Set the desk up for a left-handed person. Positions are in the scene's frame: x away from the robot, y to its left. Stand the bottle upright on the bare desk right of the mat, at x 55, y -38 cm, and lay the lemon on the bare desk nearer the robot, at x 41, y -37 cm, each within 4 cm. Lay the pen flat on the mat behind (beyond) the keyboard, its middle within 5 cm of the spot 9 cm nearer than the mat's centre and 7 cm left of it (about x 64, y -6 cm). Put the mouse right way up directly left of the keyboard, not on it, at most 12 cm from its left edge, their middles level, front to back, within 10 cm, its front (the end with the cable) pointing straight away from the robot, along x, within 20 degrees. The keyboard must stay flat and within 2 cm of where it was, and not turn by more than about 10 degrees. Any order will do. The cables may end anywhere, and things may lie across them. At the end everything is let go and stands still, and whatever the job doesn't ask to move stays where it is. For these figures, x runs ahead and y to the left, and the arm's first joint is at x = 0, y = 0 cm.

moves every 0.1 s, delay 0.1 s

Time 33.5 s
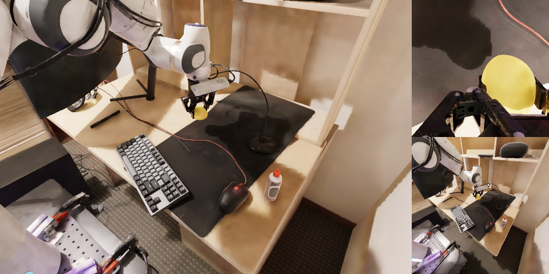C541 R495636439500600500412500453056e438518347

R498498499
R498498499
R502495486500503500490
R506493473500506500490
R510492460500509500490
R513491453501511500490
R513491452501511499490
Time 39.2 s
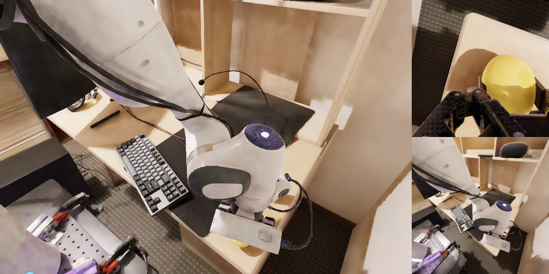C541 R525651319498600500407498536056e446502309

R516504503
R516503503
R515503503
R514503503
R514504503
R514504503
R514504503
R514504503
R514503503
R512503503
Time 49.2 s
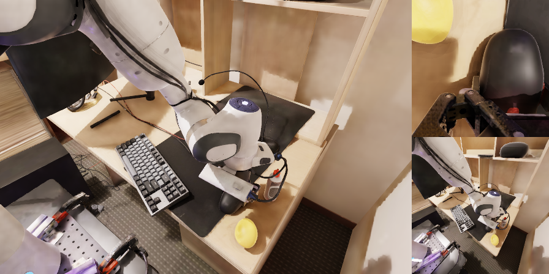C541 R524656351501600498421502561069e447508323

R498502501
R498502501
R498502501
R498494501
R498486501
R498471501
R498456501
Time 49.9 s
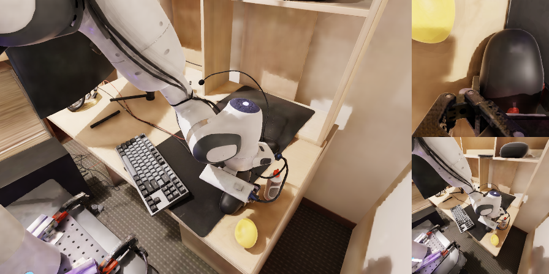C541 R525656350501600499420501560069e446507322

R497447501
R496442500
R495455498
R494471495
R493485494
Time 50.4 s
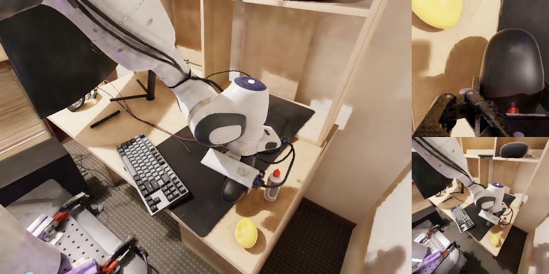C541 R526642352501600501420500560069e441501319

R492493493
R492494493
R494493494
R495493495
R495492495
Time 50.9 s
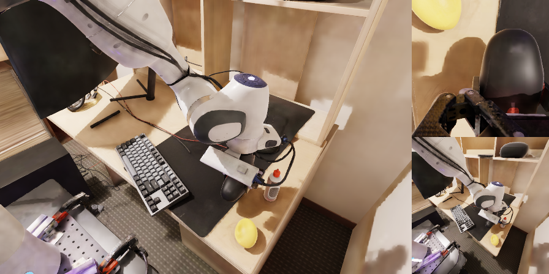C541 R525641352500600501420500560069e440500319

R495492495
R495492495
R495492495
R495492495
R495492495
R495493496
R496494498
R497497499
hold
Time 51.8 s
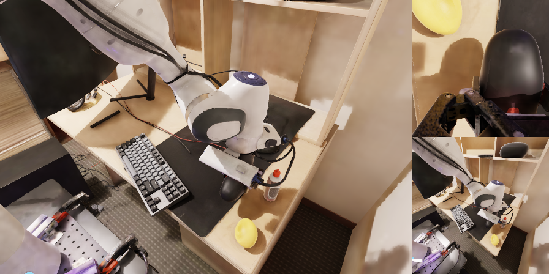C541 R524639351500600501421500561069e439499318

hold
hold
hold
hold
hold
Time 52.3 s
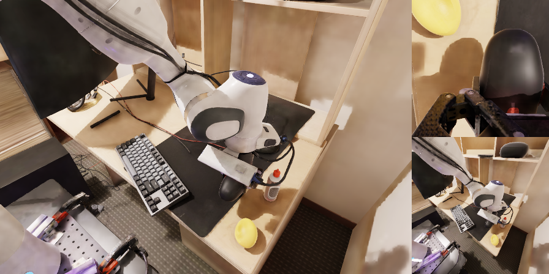C541 R524639351500600500420500561069e438499318

hold
hold
hold
R490498508
R479496515
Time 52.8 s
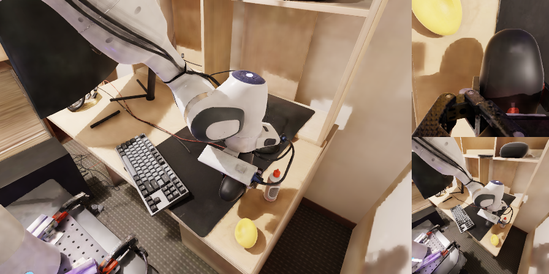C541 R524639351500600500420500560069e438499318

R467494522
R459492526
R460491525
R460492525
R460493525
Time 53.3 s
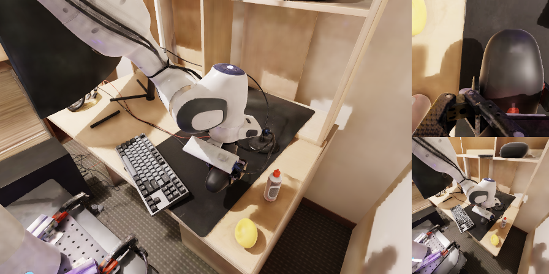C541 R512638358499600499420500559069e433496319

R459495526
R469496520
R469497520
R469497521
R464497524
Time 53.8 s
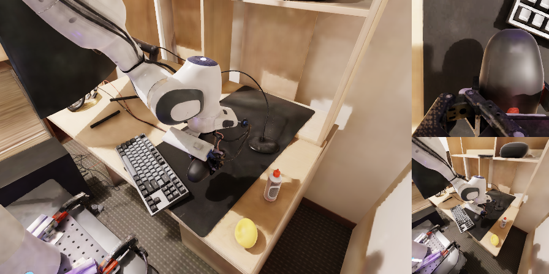C541 R498637367499600498420500559069e426493319

R471497521
R469497522
R468496523
R465497525
R472496521
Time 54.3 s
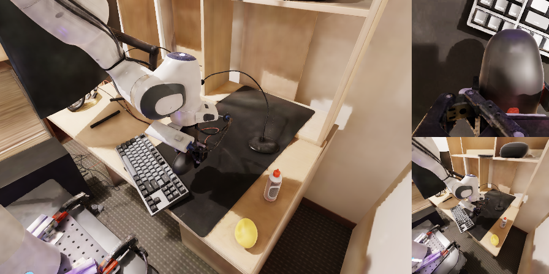C541 R486637374499600498420500559069e422491320

R470496522
R469496523
R465496526502501498490
R472496522
R470496522
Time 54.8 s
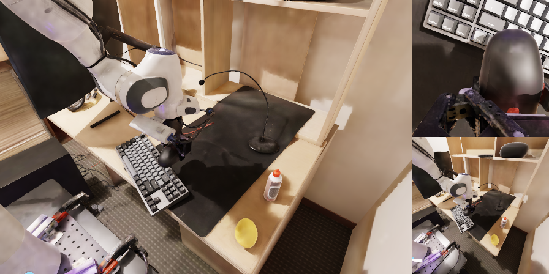C541 R473637382499600498419500559069e417490321

R469496523
R465497526
R472497522
R470497523
R469496523
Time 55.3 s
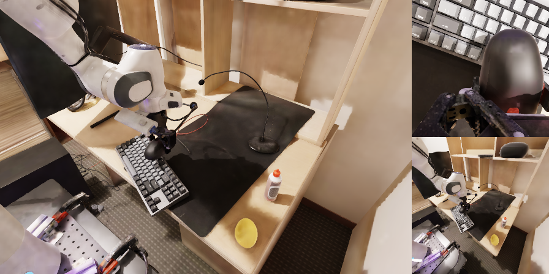C541 R461637390499600498419501559069e414490322

R465496526
R472496522
R470496523502500499490
R469496524
R465496527
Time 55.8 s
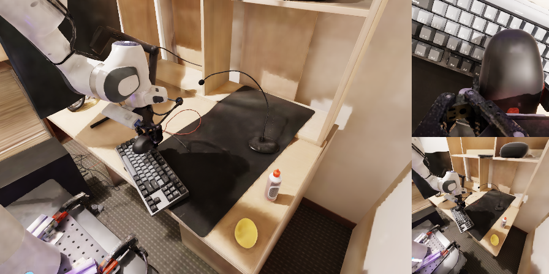C541 R449637397499600498419501559069e411490324

R472497524
R471497526
R470497529
R466497533
R473498529
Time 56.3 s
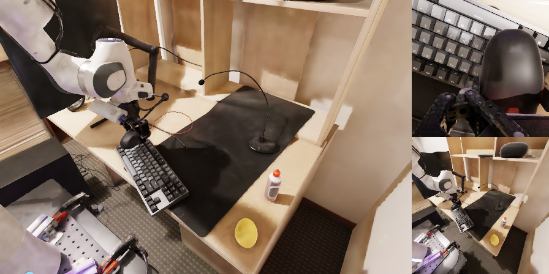C541 R436637404500600498419501558069e408490325

R471499530
R470501530
R465502533
R472504529
R470505531
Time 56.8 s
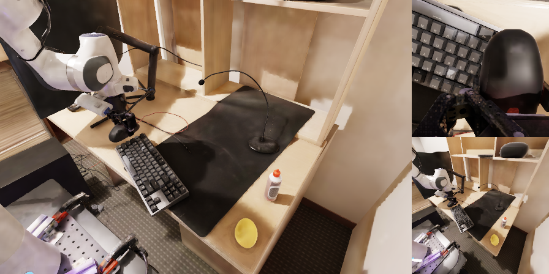C541 R424635412501600500419501558069e405490327

R468506532
R464506535
R470506531
R470513530
R471521530
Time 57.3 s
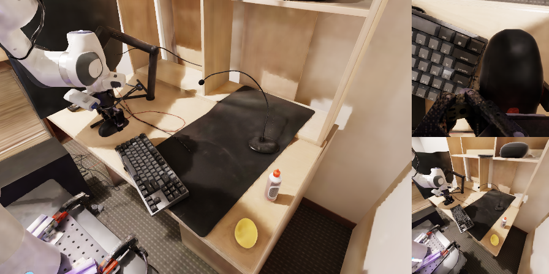C541 R412636419501600500418501558069e403492332

R474523528
R481531524
R488534520
R495535517
R498529515
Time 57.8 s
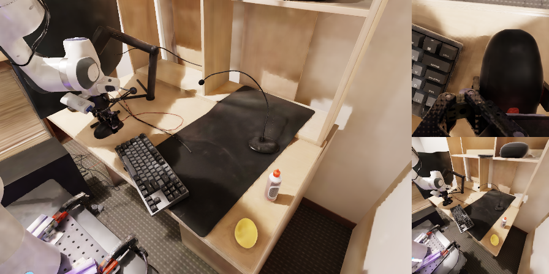C541 R404643424501600498418502558069e403496339

R499524515
R499520515
R498517514
R498516513
R498514513
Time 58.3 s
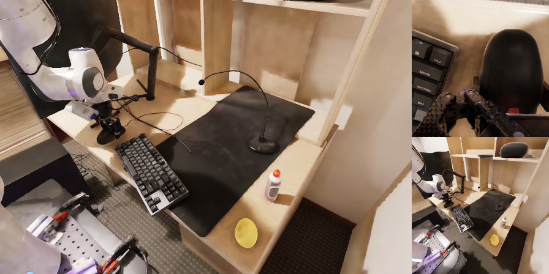C541 R404650424501600498418502558069e404500345

R499513513
R499514513
R499515513
R498513512
R498511512
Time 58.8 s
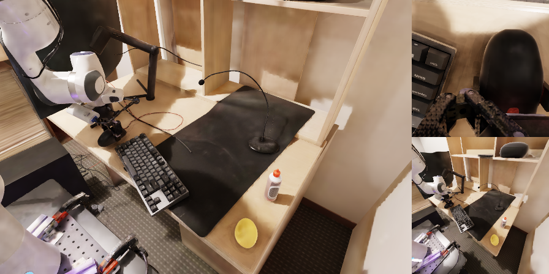C541 R404653424501600498418502558069e405502347

R498508512
R499506513
R499506513
R499506512
R499506512
R498506511
R498506511
R498506511
R499506511
R499506511
R499506510
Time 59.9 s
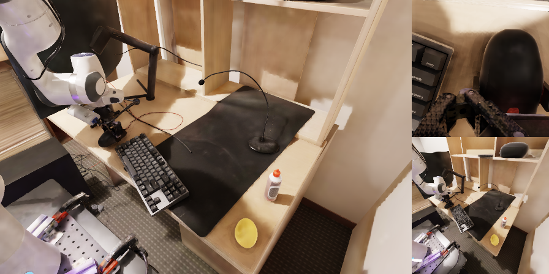C541 R404654425501600498419501558069e405503348

R499505509
R499504508
R499504507
R499503504
R499502503
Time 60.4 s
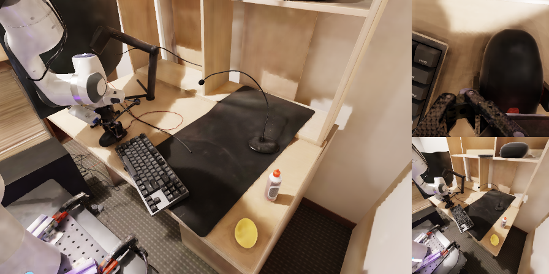C541 R404656427500600499419501559069e405504349

R499501502
hold
hold
R500500501501500500519
R500500501501500500519
R500500500500500500519
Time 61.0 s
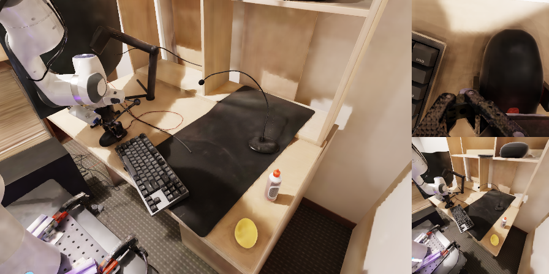C541 R404656427500600500419500559071e405504349

R500501499500500500515
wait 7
R500489499
R500477500
R498462501
R496448501
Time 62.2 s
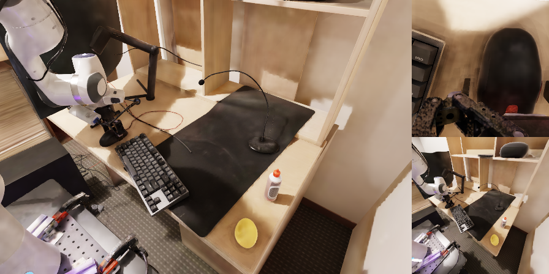C541 R404655428501600501419500559088e405503349

R492447500
R487451501
R485463501503495502500
R483474501508489502500
R483483501511483501500
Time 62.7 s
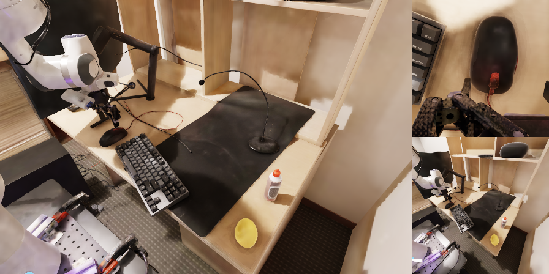C541 R402640432503600504417500556088e402497341

R484488499514479500500
R485490499514478499500
R485489499515477498500
R483490502515477497500
R482491504515477497500
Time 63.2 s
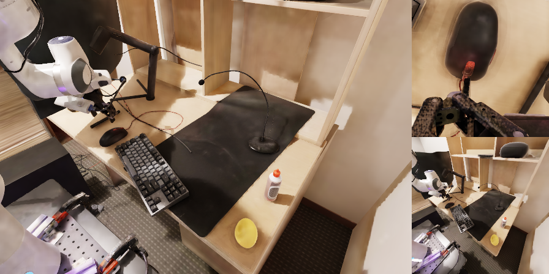C541 R395638436500597523407492535088e402496339

R482493506515477497500
R483496508515477496500
R486500510515477496500
R488505511515477496500
R491508511513481497500
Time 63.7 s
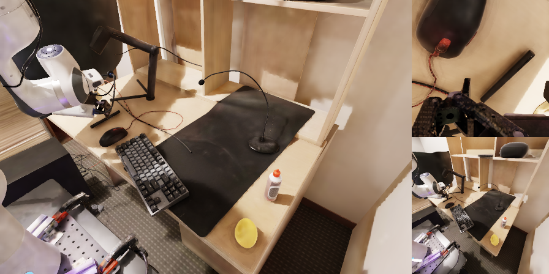C541 R387636441494591542401490506088e401497341

R495510511509486497500
R497509509507489497500
R499505508504493497500
R501503510503495497500
R503503511502497497500
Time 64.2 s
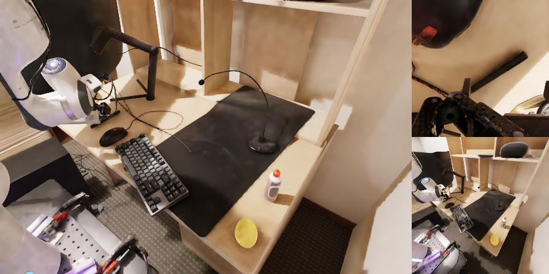C541 R384639443488586550401492490088e399502347

R504503512501498498500
R504505511501498498500
R504505510
R504504508
R504502507
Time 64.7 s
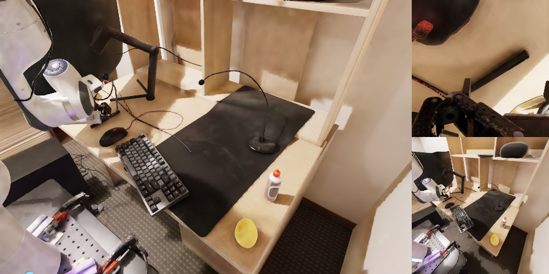C541 R383641445488586550401492489088e399503349

R505500506
R505499505
R505499504
R505499504
R505499504
R505499504
R505499504
R505499504
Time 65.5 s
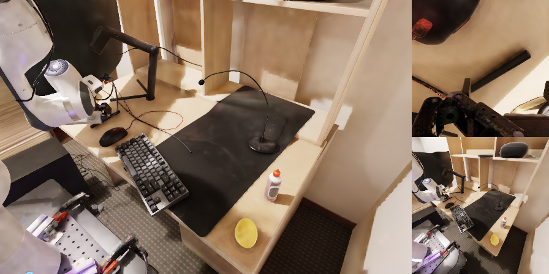C541 R383641446488586550401493488088e399504350

R504500503
R503500502
R502501501
R502500501
R502500501
R502500501
R502500500
R502500500
R502500500
R502500500
R502500500
R502500500
R502500500
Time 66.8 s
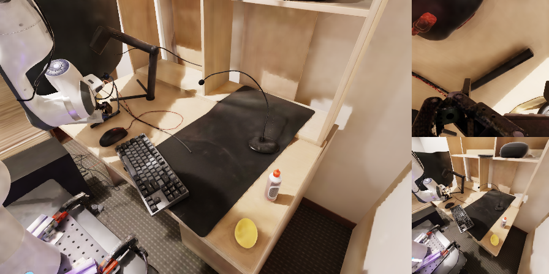C541 R384641446488586550401494487088e399504350

hold
hold
hold
hold
hold
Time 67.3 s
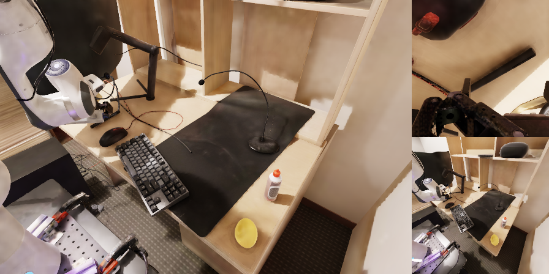C541 R385641447489586551401494488088e399505351

R499505508501499500500
R500509517503497500500
R499517526503497501492
R499522531503497501492
R498523530502498501492
R496522527
R495518522
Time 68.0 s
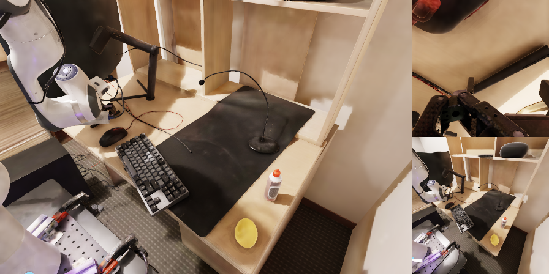C541 R385647453488584552401494486080e400510356

R494514518
R495511514
R495508512
R495507511501499500494
R495507510501499500494
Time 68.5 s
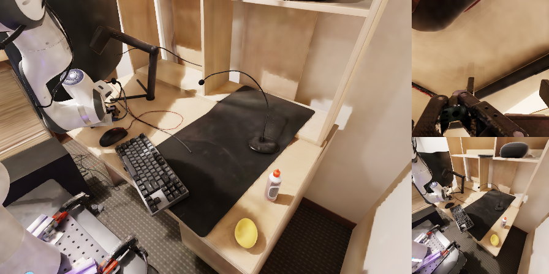C541 R385652458487584552401494485080e401516361

R495507510501499500495
R495506509
R495504507
R495502505
R495500504
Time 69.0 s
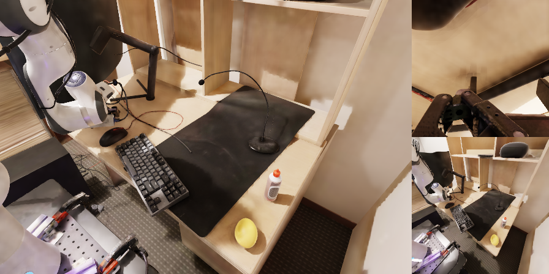C541 R385654460487584553401494485075e401519363

R495499503
R495499503
R495499503
R495499503
R495499503
R496500503
R497500502
R498501501
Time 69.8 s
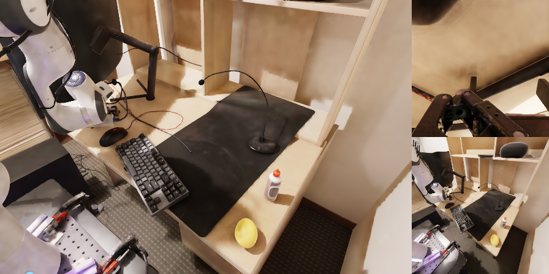C541 R384654461486584553401494484075e401519363

hold
R500501500500500500460
R500501500500500500460
R500501500500500500460
R500501500500500500460
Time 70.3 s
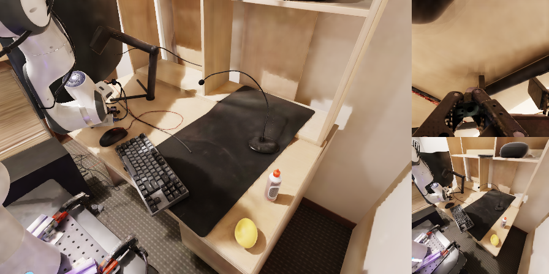C541 R384654461486583553401494484049e401519363

R500503498499500500460
R500503498499500500466
R500503497499500500481
R500503498499500500486
R500503498499500500486
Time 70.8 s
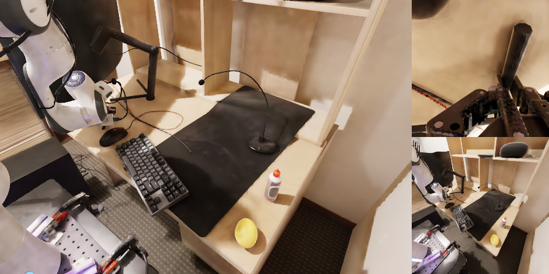C541 R384653462486583554401494484013e401519363

R500503498499500500486
R500503498
R500503498
R500503498
R500503498
R501495491
R502487485
R503472473
R505457462
R506446456
R507440453
R506452461
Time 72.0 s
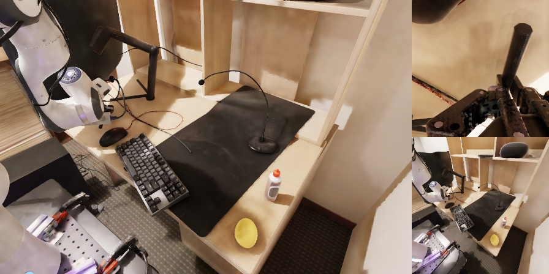C541 R384647456486583554401493484013e401513358

R505468469
R504482478
R503490485
R502493489
R502492491
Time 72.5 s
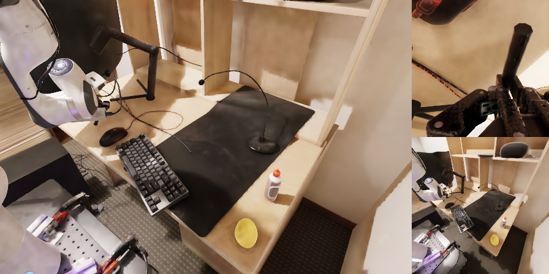C541 R385639450486583554401493485013e402505350

R502492492
R502492492
R503492492
R503492492
R503492492
R502492492
R502492492
R502492492
R502492493
R501491493
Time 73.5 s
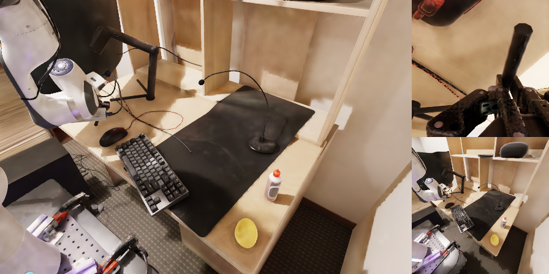C541 R385639449486583554401494484013e402504350

R501491493
R502491493
R502491493
R502491493
R502491493
R501491493
R502492494
R501494495
R500496497
R499498497
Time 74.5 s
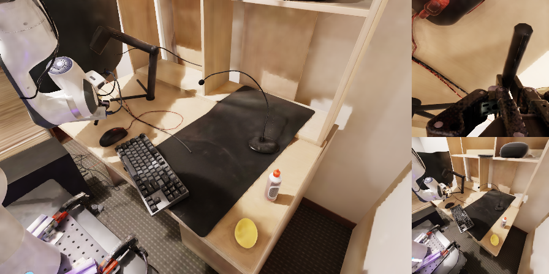C541 R386637448486583553402495483013e402503349

R499499498
R499498498
R499498499
R512495496500504501490
R525492493500508501490
R538490489500511501490
R546489486500513500490
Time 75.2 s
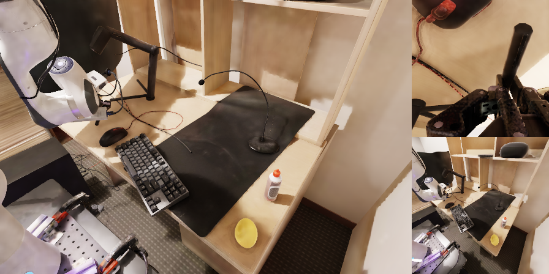C541 R389637447488584553401494486013e403502348

R545489486500512500490
R545490486500513501490
R545492487501513501490
R547494487501514501490
R536495490501511501490
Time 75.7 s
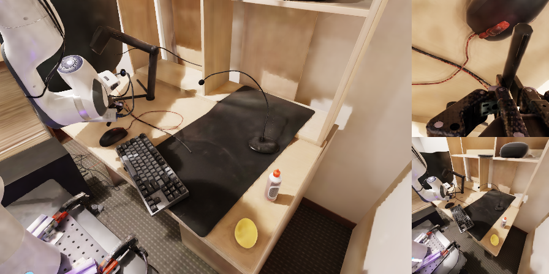C541 R406635442495584554400495499013e407499343

R535495491501512501490
R537495491502513501490
R544495490502514501490
R535495492502511501490
R537495492502511501490
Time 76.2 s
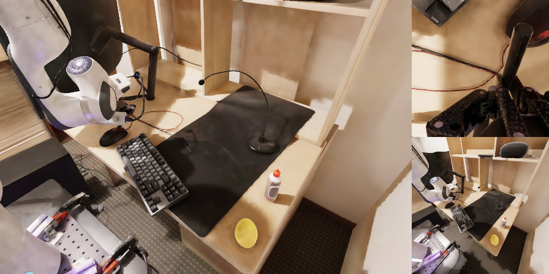C541 R420635438502585553401495511013e409498341

R540495491502512501490
R545495490503514501490
R536495492503511501490
R537495492503512501490
R539496492502512501490
